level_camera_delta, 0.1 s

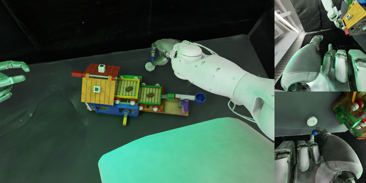R 66 739 488, -36 93 6, -11 2 -99, 18, tips -44 -81 196, -43 -108 197, -25 -78 97, -5 -81 92, 14 -86 82. L -304 487 270, 98 13 16, -20 56 81, 39, tips -49 71 197, -48 119 197, -27 76 99, -5 78 94, 13 84 84. Camera 799, 0 91 42, 100 0 0

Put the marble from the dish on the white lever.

R522465507506496494484t500500500m500500500 L500500500500500500501i500499500l500500500
